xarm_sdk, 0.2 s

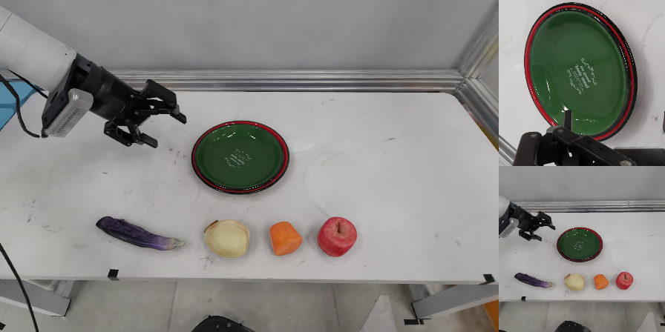R 407 180 140, 43 -43 -80, -55 57 -61, 87. Camera 151 -165 526, 53 32 -78, 51 -86 0
arm.set_servo_cartesian([406.6, 180.4, 139.6, -142.7, 0.5, -135.7])
arm.set_gripper_position(842)

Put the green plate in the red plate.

finish()
